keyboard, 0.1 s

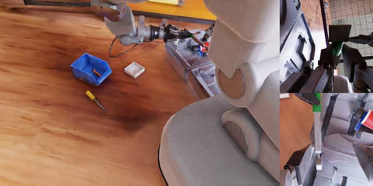R 300 598 855, -28 90 34, 74 -3 67, 60. L 231 619 896, 99 11 5, 11 -98 -16, 14. Camera 867, 0 75 66, 100 0 0

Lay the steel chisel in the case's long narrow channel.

R> a1 r2 s1 e1 j1 x1 L> d1 f1 w2 x14
